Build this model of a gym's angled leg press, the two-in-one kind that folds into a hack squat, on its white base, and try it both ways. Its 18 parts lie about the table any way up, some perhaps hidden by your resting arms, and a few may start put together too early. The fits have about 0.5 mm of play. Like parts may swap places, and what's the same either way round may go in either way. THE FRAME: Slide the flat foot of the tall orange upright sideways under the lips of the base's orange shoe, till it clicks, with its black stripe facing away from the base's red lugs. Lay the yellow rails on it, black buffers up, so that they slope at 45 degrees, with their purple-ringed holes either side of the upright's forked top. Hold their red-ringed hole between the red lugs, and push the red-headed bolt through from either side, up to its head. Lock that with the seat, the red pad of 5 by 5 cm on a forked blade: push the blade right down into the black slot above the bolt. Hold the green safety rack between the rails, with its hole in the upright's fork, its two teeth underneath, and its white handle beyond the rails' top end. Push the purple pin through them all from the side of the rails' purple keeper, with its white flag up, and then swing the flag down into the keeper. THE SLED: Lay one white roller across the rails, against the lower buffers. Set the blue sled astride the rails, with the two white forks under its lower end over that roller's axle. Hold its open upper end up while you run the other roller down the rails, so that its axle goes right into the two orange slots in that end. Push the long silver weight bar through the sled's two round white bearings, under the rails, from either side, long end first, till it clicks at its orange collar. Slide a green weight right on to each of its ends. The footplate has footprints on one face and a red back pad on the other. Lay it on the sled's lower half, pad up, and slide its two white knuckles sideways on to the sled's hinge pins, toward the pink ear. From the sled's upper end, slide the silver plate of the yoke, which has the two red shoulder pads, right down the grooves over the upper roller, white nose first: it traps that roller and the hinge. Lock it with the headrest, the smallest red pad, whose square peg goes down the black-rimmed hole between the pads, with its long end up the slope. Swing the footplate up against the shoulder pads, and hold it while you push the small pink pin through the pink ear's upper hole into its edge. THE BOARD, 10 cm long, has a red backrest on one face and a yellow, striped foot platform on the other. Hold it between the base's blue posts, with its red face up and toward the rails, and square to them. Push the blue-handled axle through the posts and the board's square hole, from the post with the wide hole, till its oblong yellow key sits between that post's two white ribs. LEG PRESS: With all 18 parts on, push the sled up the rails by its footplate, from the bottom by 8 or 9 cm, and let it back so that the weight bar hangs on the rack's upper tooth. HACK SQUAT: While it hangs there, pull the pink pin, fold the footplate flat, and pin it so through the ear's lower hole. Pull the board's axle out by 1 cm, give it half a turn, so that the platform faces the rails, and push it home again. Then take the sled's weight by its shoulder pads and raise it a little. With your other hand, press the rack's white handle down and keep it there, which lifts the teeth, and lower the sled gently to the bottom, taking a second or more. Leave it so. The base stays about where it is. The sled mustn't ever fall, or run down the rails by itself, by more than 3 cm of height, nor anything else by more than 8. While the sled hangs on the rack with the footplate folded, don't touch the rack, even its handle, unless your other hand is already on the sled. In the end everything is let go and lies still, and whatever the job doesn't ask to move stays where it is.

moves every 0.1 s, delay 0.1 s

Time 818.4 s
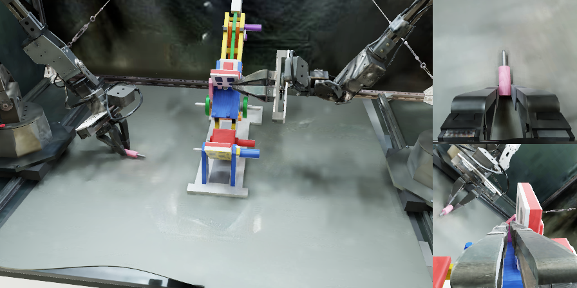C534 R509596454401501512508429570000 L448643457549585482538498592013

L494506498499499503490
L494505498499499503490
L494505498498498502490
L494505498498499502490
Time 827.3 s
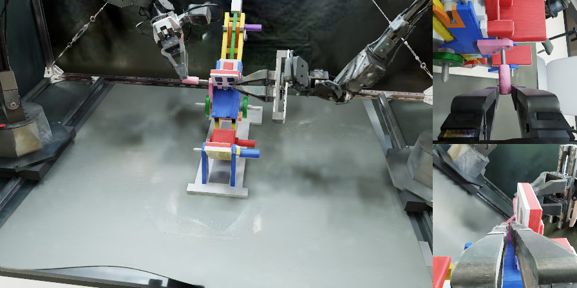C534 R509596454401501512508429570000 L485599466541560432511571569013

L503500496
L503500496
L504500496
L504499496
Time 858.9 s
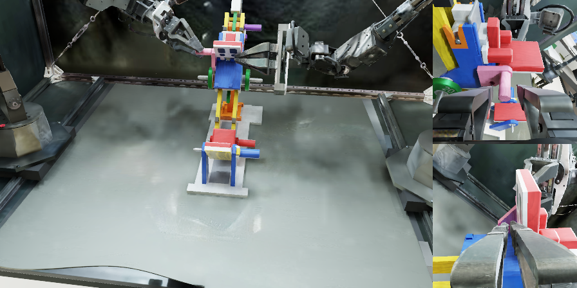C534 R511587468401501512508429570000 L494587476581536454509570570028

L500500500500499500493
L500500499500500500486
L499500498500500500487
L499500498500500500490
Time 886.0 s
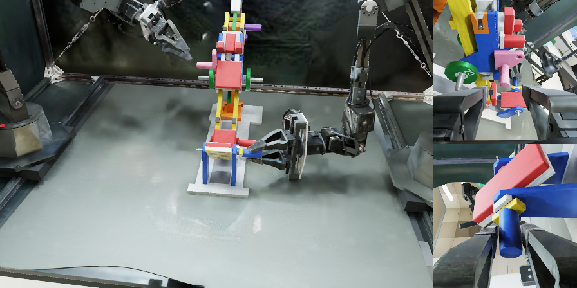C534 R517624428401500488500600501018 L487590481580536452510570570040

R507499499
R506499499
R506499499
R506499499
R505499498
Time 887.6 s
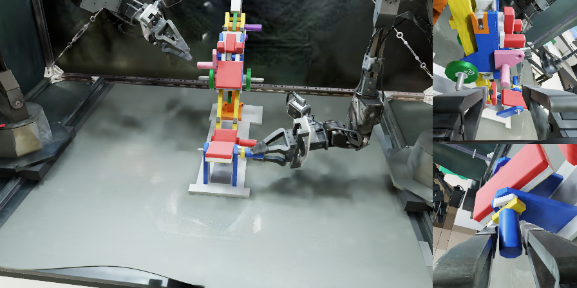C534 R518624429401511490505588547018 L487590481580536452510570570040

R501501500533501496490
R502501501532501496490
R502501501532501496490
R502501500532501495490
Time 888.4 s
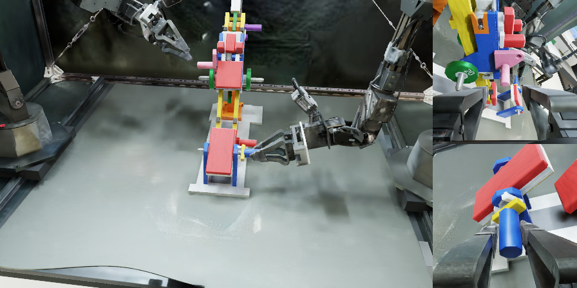C534 R518624429403524507512520597018 L487590481580536452510571570040

R501501500532501496490
R500500501531502496490
R500500501531502496490
R499501501532502496490
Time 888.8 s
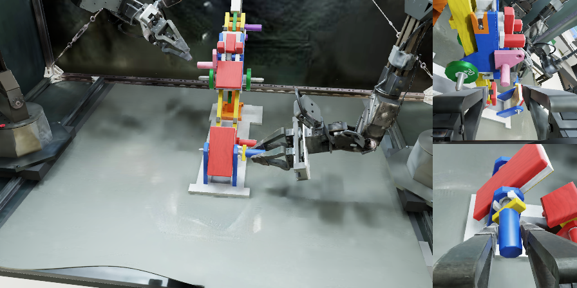C534 R519624429405525517511477597018 L487590481580536452510571570040

R499502501532501496490
R499501501532501497490
R499501501532501497490
R499501500531502497490
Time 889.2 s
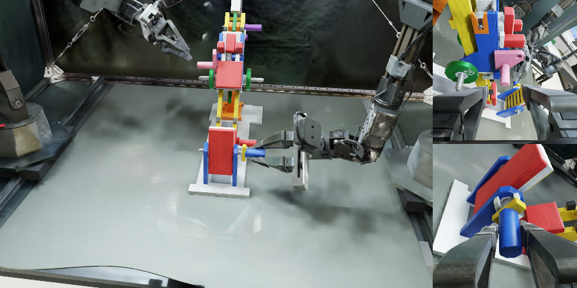C534 R519624429406521527508438578017 L487590481580536452510571570040

R500501500531502497490
R500501500532501497490
R500500500532501497490
R500501501532501497490
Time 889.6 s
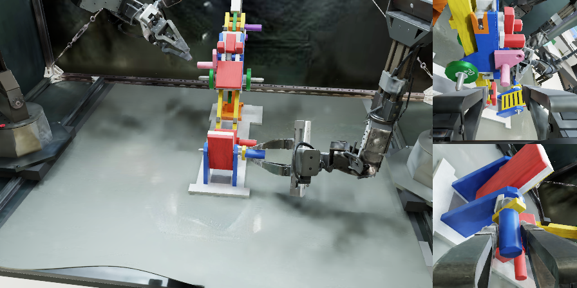C534 R519624429407513534505411546017 L487590481580536452510571570040

R500501501532501497490
R500500501528501497490
R500500500524501498490
R500501500514500499490
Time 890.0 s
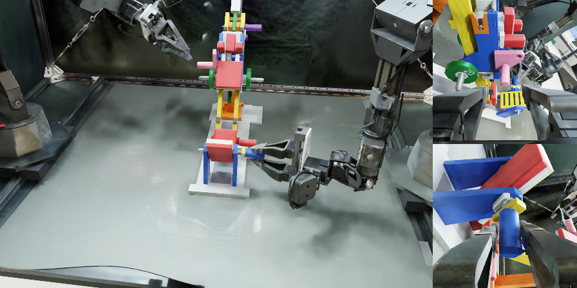C534 R518624429407503537499400508017 L487590481580536452510571570040

R500501500505500500490
hold
hold
hold
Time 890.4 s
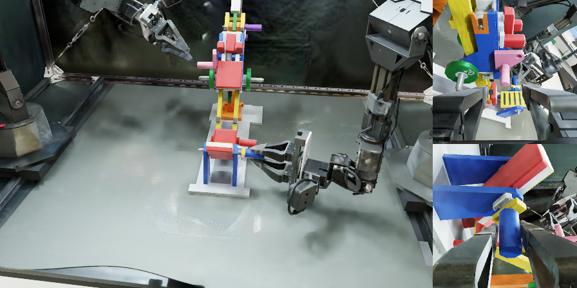C534 R518624429407501538499400499017 L487590481580536452510571570040

R498501500500500501504
R496500501
R496500502499500501500
R495500501
R500500500500500500500
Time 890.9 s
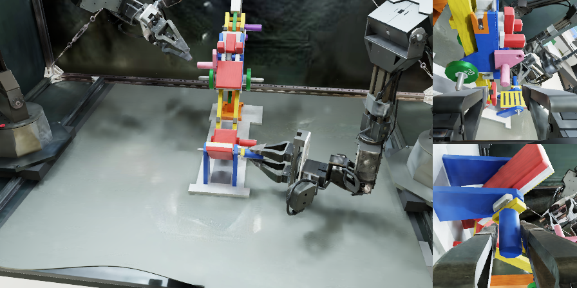C534 R518624429407500538499400499018 L487590481580536452510571570040

R500500500
hold
hold
R502500500
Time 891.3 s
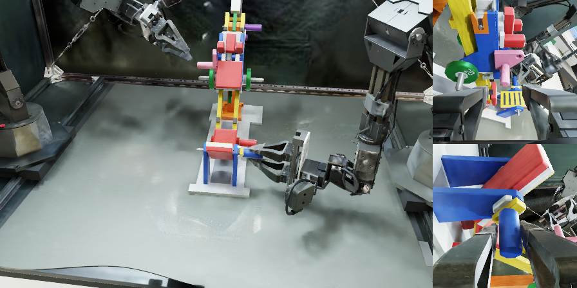C534 R518624429407500538499400499018 L487590481580536452510571570040

R503500501
R503500500
R503500500
R503500500
R503500500
R503500500
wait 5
R500500501
R500500502499499501500
R501500503
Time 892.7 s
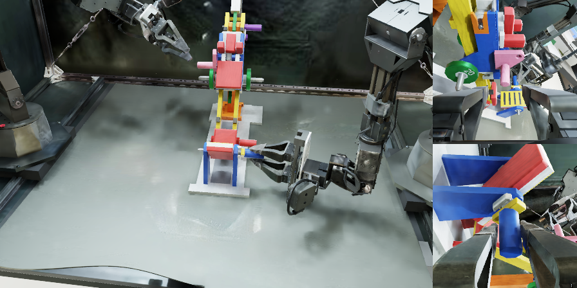C534 R518624429407500538499400500018 L487590481580536452510571570040

R500501502
hold
hold
hold
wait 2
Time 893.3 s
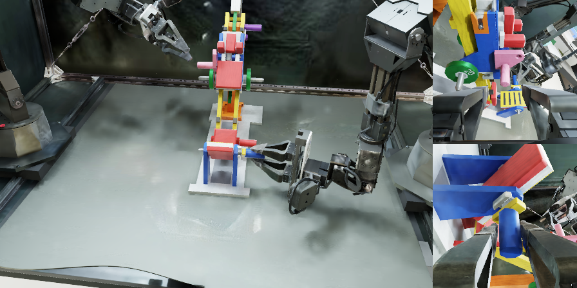C534 R519624429407500537500400500018 L487590481580536452510571570040

hold
hold
R499500502
R499501503
R499501503
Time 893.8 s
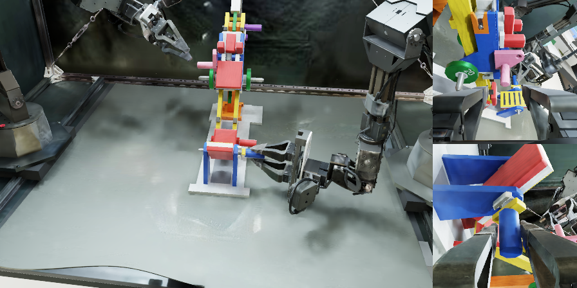C534 R518624429407500536500400500018 L487590481580536452510571570040

R500500503
R500501503
R500501502
R500500502
R500500502
R500501503
hold
R500500502
R500500502
R500500502
R500501502
R500500502
hold
R500501502
hold
hold
hold
R500500502
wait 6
R498500501
R496500501
R494500501
R500500500
R500500500
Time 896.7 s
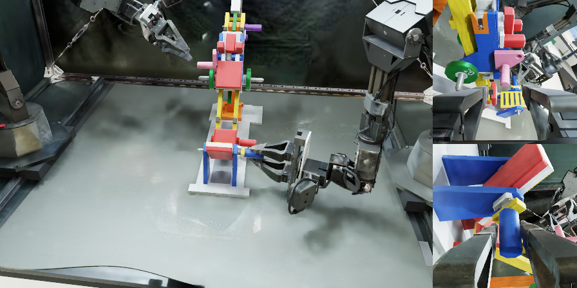C534 R518624429407500536500400500018 L487590481580536452510571570040

hold
hold
R501500499
R502500499
R502501500
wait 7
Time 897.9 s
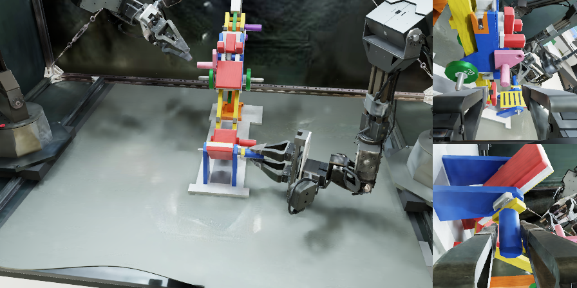C534 R518624429407500537500400500018 L487590481580536452510571570040

R501499499
R501498499
R500498499
hold
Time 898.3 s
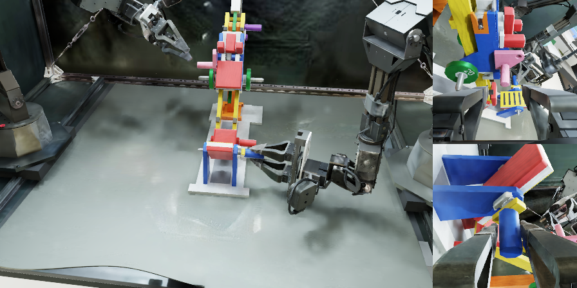C534 R518624429407500537500400500018 L487590481580536452510571570040

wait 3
R500498499
R500498499
hold
hold
R500498499
hold
hold
R499498501
R498498501
R498498501
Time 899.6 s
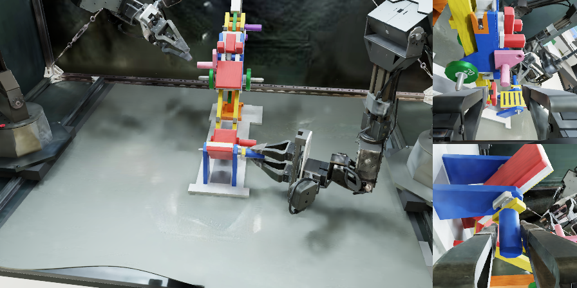C534 R519623429407501537499400500018 L487590481580536452510571570040

R498499501
R498498501
R499498501
hold
R499498501
R499498501
R499498501
R499498501
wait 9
R498500501
R496500500
R494501500
R494501500
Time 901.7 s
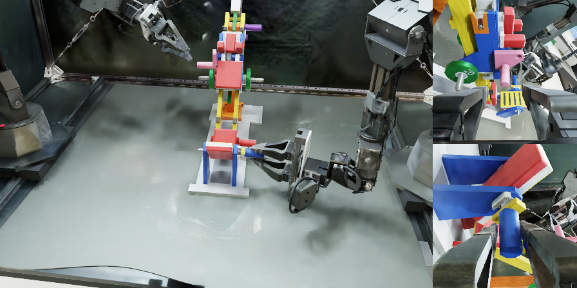C534 R518623429407501536499400500018 L487590481580536452510571570040

R493500501
R492500501
R490500501
R491501502
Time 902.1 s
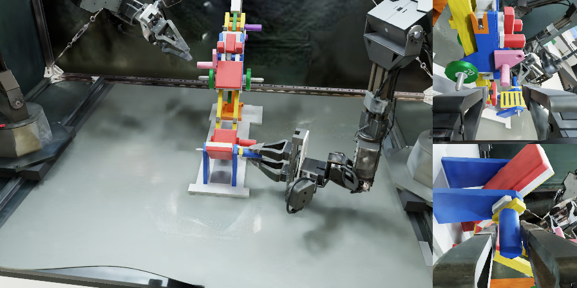C534 R517623429407501536499400500018 L487590481580536452510571570040

R492501501
R491500502
R492500502
R493500502
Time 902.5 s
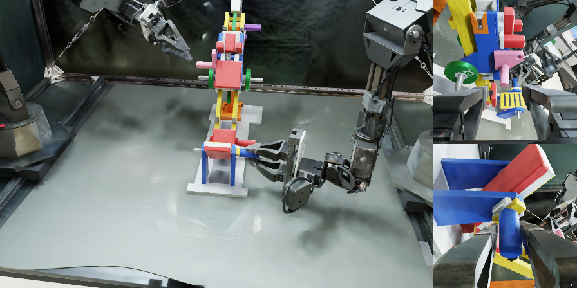C534 R516623429407501536499400500018 L487590481580536452510571570040

R500500500500500500500
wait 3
R497500500
R496500500
R494500500
R493500501
R492500501
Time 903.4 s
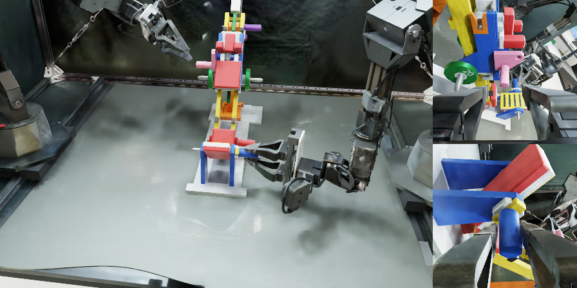C534 R515623429407501536499400499018 L487590481580536452510571570040

R490500501
R492500501
R494500501
R495500501
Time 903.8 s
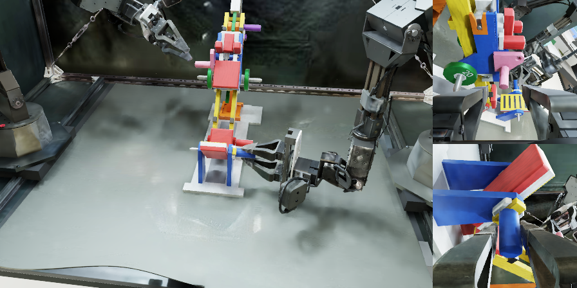C534 R514623429407501536498400499018 L487590481580536452510571570040

R495500501
R495500501
R495500501
R495500501
R496500501
R496500501
R497500501
R499500500
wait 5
R499500500500500501523
R499500500500500500523
R499502499499500500515
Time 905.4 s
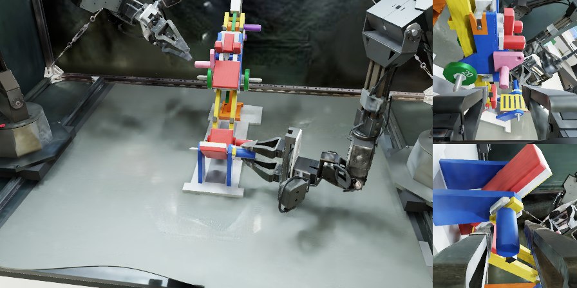C534 R514623430407500536500400499032 L487590481580536452510571570040

R499505496
R499505495
R499505495
R499506495
R499505495
R499505495
R499505495
R499505495
R499505495
R499505495
R499505495
R499505496
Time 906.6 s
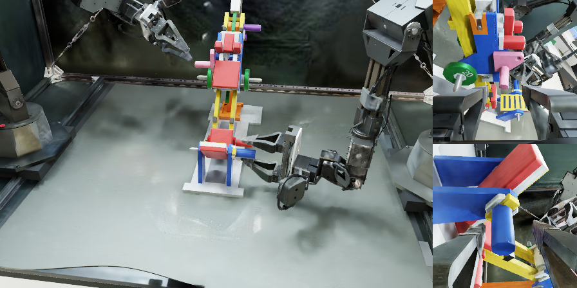C534 R514622431407500537500400499040 L487590481580536452510571570040

R499505496
R499505496
R499505496
R499505496
R499505496
R499505496
R500505496
R500505496
R500505496
R500505496
R500505496
R500505496
R500505496
R499504497
R499502498
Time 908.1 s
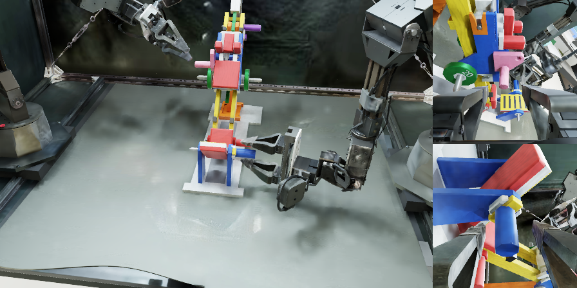C534 R514623430407500537500400500040 L487590481580536452510571570040

hold
hold
R504501498
R508501496
R509501496
